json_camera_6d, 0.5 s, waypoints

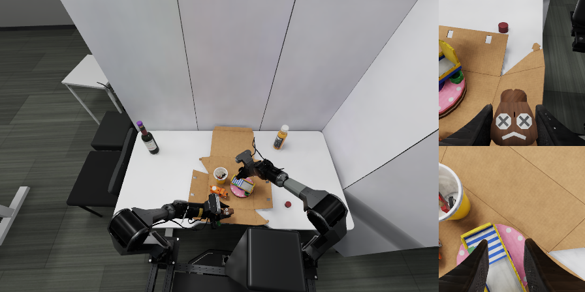R 118 119 965, -26 14 96, 83 -48 29, 29. L 33 292 868, 85 21 49, 12 82 -56, 35. Camera 1022, -1 -55 -84
{"right": {"position": [0.118, 0.119, 0.965], "rotation": [-0.496, -0.868, -0.008, 0.829, -0.477, 0.291], "gripper": 0.029}, "left": {"position": [0.033, 0.292, 0.868], "rotation": [0.516, -0.536, -0.669, 0.120, 0.818, -0.563], "gripper": 0.035}}

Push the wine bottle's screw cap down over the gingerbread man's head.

{"right": {"position": [0.191, 0.136, 0.958], "rotation": [-0.385, -0.910, 0.155, 0.910, -0.346, 0.229], "gripper": 0.037}, "left": {"position": [0.033, 0.292, 0.868], "rotation": [0.518, -0.537, -0.666, 0.128, 0.819, -0.560], "gripper": 0.000}}
